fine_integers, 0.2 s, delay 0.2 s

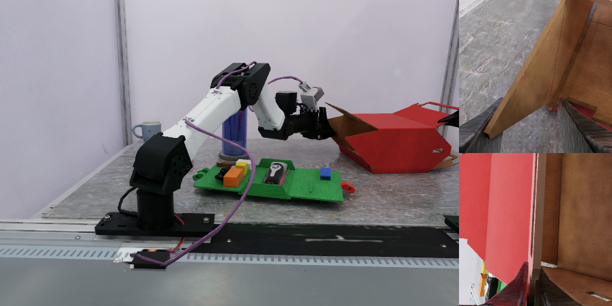R 388 -384 139, 70 68 -22, 7 -38 -92, 3. L 563 -121 72, 50 -87 0, -87 -50 2, 36. Camera -551 157 300, 96 4 -26, 4 -100 0
38793,-38402,13946,-18167,4405,-7988,264,56298,-12073,7152,15836,-8949,15743,3550

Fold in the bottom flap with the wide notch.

38792,-38423,13944,-18169,4415,-7995,0,56220,-11979,9493,15493,-8918,16141,3600
